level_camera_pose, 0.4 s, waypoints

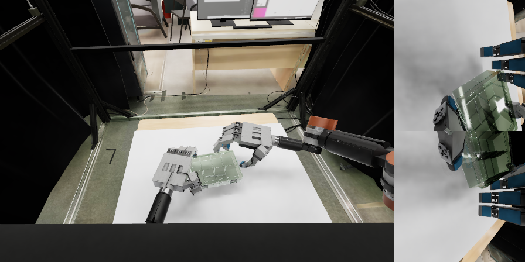R 159 641 384, -17 99 -3, 67 9 -73, 63, tips -99 -51 144, -132 -158 144, -79 -137 136, -52 -152 133. L -30 639 286, 6 100 -3, -32 4 95, 102, tips -102 37 147, -144 185 138, -105 186 141, -54 161 135. Base. Head 0 50. Camera 701, -1 77 64, 100 1 0
R540660346483599497567509427063t500500500i500500500m500500500r500500500 L493660322506600497468504595102t500500500i500500500m500500500r500500500 B500500500 E500500

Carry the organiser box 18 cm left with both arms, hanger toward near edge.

R540656346483599497567509427060 L493655322506600497468504595095i500501500
